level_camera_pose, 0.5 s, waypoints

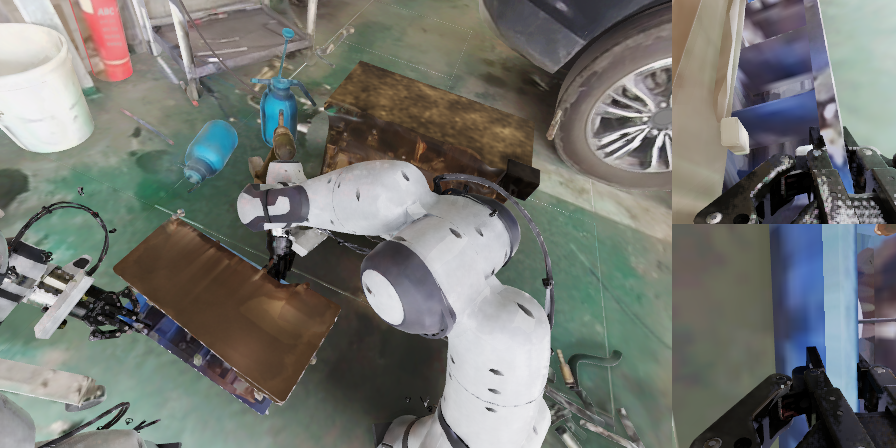R -45 834 389, 0 85 -53, -43 -47 -77, 23. L -349 824 260, 79 58 -19, -47 36 -81, 16. Camera 920, 11 80 59, 99 -14 0
R489709347500585447457453423023 L413706315579558481453536419016

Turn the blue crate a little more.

R488706350504584446462451421000 L414704313581557487460538417000
